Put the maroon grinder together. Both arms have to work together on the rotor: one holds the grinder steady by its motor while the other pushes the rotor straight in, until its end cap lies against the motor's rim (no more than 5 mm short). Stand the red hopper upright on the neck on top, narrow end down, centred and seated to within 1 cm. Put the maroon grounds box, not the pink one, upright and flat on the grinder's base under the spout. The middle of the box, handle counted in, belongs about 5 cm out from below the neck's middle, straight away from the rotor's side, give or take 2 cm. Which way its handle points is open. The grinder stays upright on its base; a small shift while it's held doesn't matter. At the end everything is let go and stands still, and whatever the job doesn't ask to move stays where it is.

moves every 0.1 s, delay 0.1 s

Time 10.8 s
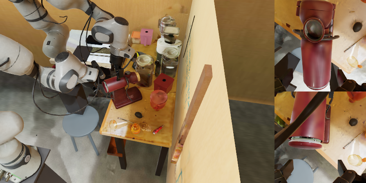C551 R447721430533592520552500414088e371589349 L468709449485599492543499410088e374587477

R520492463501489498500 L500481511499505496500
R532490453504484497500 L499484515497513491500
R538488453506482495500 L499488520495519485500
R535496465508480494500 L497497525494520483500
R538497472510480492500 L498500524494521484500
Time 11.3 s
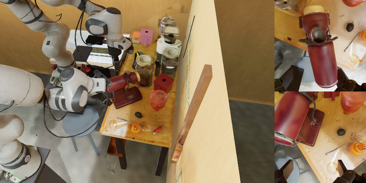C551 R462717410532587536574500433088e388596315 L469702458502599488517487402088e360590481

R548503476512479492500e543543433 L501498525493521484500
R553508479512479492500 L500498525493521484500
R559515491514483492487 L498499525494521484500
R560517497517487492487 L499499525494521484500
R537513501511493495489 L500499515496512491500
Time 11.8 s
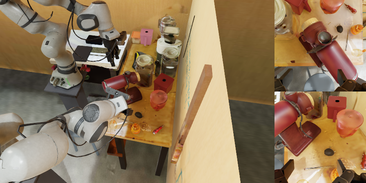C551 R489722401529569566591501459076e406627285 L469701471522593472473479406088e344597489

R538514505511494496500 L500499515496512491500
R549516507513493494500 L501497518497518487500
R563527510518491494500 L500497527493521484500
R562534512519491494500 L498499526493522484500
R555526512516492494500 L500498525494522484500
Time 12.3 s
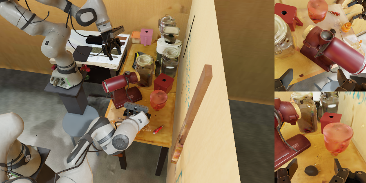C551 R512734405525546585596502471075e416671276 L469700481532584456441481421088e338603498

R549524511513493495500e523530534 L501497525494521485500e502505523
R535529513507496497500 L500497525493521485500e505505525
R528533515503499498500 L500497526494522485500
R519537512 L501498524494520486500
R514531510 L501499523495518487500
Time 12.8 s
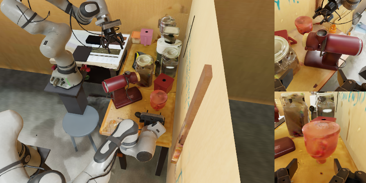C551 R528750412521536591597501477075e423689288 L469699494533569435413496451088e338606510

R509515503 L501500513497511493500
R505505500 L500501505499503499500
R501496499
R500498498
hold
